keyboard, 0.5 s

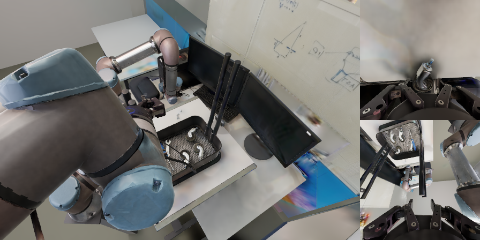R -121 351 306, -26 46 85, -96 0 -29, 55. L -65 1296 1237, -18 90 39, -91 0 -41, 80. Camera 941, 0 81 58, 100 0 0

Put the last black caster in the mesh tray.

R> x1 L> f1 x40
